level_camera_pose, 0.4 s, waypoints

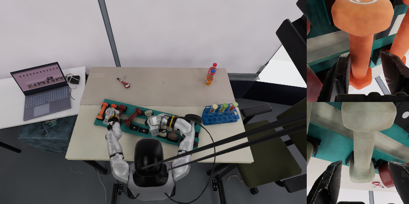R -20 990 469, -10 90 43, -96 2 -26, 59. L -313 1031 564, -29 82 50, -88 -43 19, 37. Camera 1092, -1 85 53, 100 1 0
R495747367490590543404502474059 L422758391471582550412457519037

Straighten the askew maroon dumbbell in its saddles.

R495747367490590543404502473059 L422758388472583548411459519040
